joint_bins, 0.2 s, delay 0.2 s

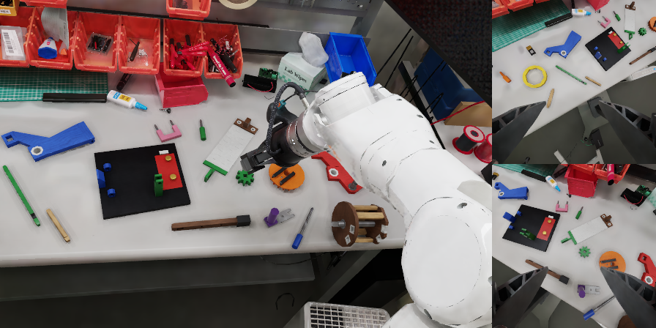R joints 68 -75 -85 -94 132 33 32, 508 -172 179, 34 27 -90, 58 -82 -3, 83. L joints 90 66 -67 -91 -105 41 -63, 382 382 251, 25 -22 -94, -35 -93 12, 82. Camera -15 -8 858, 60 -15 -79, 0 -98 18

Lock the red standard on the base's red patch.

119 125 133 129 136 120 118 239 128 128 128 128 128 128 128 253
